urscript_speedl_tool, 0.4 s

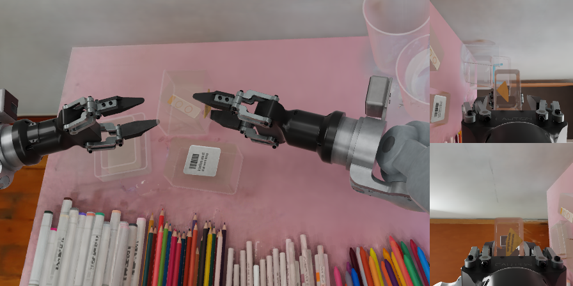R -173 688 365, -93 0 36, 0 100 0, 50. L -259 689 364, 99 1 16, 1 -100 0, 70. Camera 871, -21 89 40, 97 23 0

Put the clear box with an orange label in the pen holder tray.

speedl(in_tool([0.001, 0.000, -0.001, 0.00, 0.01, 0.00]), a=5) # right
rq_move(154) # right
speedl(in_tool([0.002, 0.002, 0.000, 0.00, 0.00, 0.00]), a=5) # left
rq_move(82) # left
